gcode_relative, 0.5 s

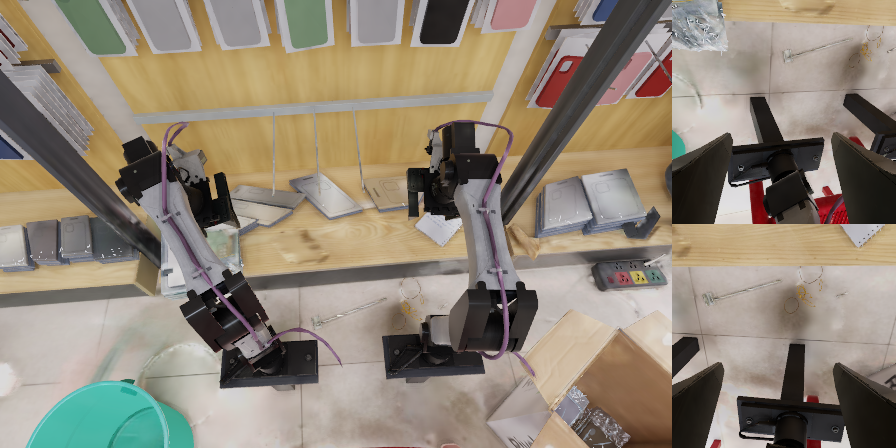R 260 -186 495, 37 11 -92, 0 -99 -12, 83. L 235 268 538, 35 -23 -91, 10 -96 27, 75. Camera -180 24 1282, 48 0 -88, -5 -100 -2

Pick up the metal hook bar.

T1 G91 G1 X-8.9 Y23.7 Z-49.4 A2.5 B3.0 C0.7 S82.0
T2 G91 G1 X9.6 Y13.0 Z-29.9 A-8.2 B3.2 C0.5 S74.1
